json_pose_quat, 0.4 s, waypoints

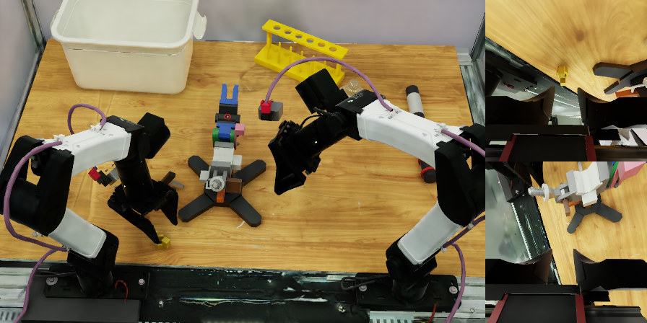R 171 -55 150, -1 69 -72, 91 -29 -29, 42. L 113 187 59, -6 -10 -99, 81 -59 1, 49. Camera -668 0 1199, 64 2 -77, 3 -100 0
{"right": {"position": [0.171, -0.055, 0.150], "rotation": [0.317, -0.777, -0.505, -0.200], "gripper": 0.042}, "left": {"position": [0.113, 0.187, 0.059], "rotation": [0.032, 0.890, 0.451, -0.053], "gripper": 0.049}}

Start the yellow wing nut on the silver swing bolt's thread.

{"right": {"position": [0.169, -0.056, 0.150], "rotation": [0.461, -0.777, -0.360, -0.233], "gripper": 0.043}, "left": {"position": [0.108, 0.189, 0.060], "rotation": [0.026, 0.890, 0.452, -0.060]}}
